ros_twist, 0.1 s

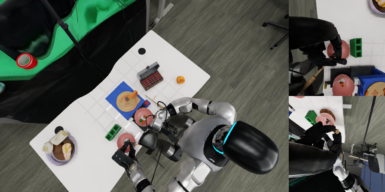R 180 186 152, -3 32 -95, -41 86 31, 11, tips -8 78 126, 2 99 123, -44 51 62. L 270 244 133, 37 -84 -41, -66 -54 52, 14, tips -14 -77 124, -12 -99 123, -52 -48 59. Camera 248 129 950, 15 -19 -97, -80 -61 0

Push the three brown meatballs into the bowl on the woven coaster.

right_twist: {linear: {x: 0.000, y: 0.000, z: 0.000}, angular: {x: 0.00, y: 0.00, z: 0.00}}
right_gripper: {position: 0.000}
right_thumb: {thumb_x: 0.000, thumb_y: 0.000, thumb_z: 0.000}
right_index: {index_x: 0.000, index_y: 0.000, index_z: 0.000}
right_middle: {middle_x: 0.000, middle_y: 0.000, middle_z: 0.000}
left_twist: {linear: {x: 0.043, y: 0.036, z: -0.046}, angular: {x: 0.00, y: 0.00, z: 0.00}}
left_gripper: {position: 0.000}
left_thumb: {thumb_x: 0.000, thumb_y: 0.000, thumb_z: 0.000}
left_index: {index_x: 0.000, index_y: 0.000, index_z: 0.000}
left_middle: {middle_x: 0.000, middle_y: 0.000, middle_z: 0.000}
